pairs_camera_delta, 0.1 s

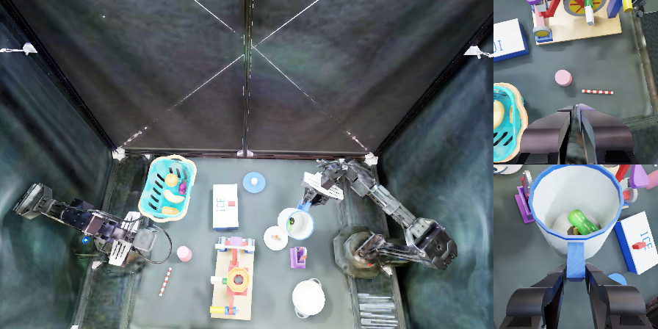R 210 135 1049, -42 61 68, -89 -43 -16, 17. L -308 252 921, 37 48 80, -20 88 -44, 0. Camera 1247, 2 -44 -90

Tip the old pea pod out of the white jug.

R: position x=-23 y=+12 z=-23 rotation rx=+7.7 ry=-5.6 rz=-7.7 grip=-17 | L: position x=+0 y=+0 z=+0
